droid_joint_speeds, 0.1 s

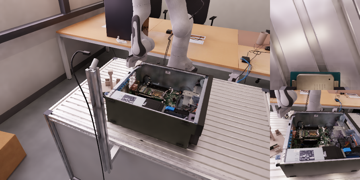R joints -60 27 12 -164 28 192 51, 180 -248 13, 0 -1 -100, -99 -12 0, 38. Camera 958 737 702, -49 -64 -59, -79 61 0

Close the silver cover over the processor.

[0.44, -0.49, -0.33, -0.16, -0.05, -0.37, -0.16, 0.57]
